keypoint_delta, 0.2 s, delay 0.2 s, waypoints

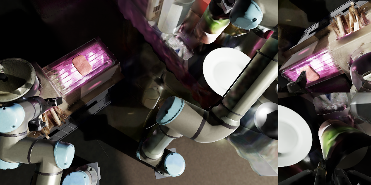R 418 536 534, 24 92 31, -41 -19 89, 13. L -347 789 242, -7 89 45, -99 0 -14, 87. Camera 1214, 7 94 34, 100 -8 0

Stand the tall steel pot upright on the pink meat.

R484497481493497513502502489
